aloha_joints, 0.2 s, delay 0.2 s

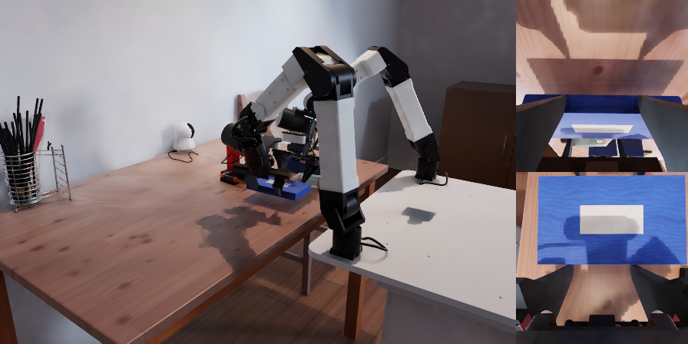R joints 41 119 82 -36 -21 -48, 295 44 45, -3 48 -88, 100 5 -1, 69. L joints -11 97 58 -41 29 74, 298 164 51, 4 -50 -86, 100 8 0, 70. Camera -343 1109 502, 55 -77 -33, -81 -58 1
[-0.190, 1.698, 1.009, -0.710, 0.509, 1.289, 0.79, 0.718, 2.081, 1.436, -0.623, -0.361, -0.844, 0.79]

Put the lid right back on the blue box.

[-0.265, 1.671, 1.122, -0.817, 0.521, 1.212, 0.80, 0.676, 1.995, 1.468, -0.738, -0.404, -0.886, 0.80]
